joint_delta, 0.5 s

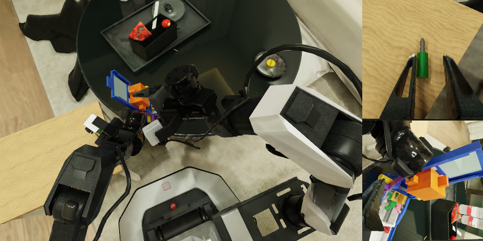R joints 30 119 -61 -22 19 -81, 404 -39 193, 49 66 -56, 63 18 76, 100. L joints -39 159 -97 1 57 -58, 482 136 17, 70 53 -49, 59 -81 -3, 30. Camera 157 -33 742, 31 -13 -94, -39 -92 0

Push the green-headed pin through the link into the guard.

R500500500500500500501 L506513491514494495501
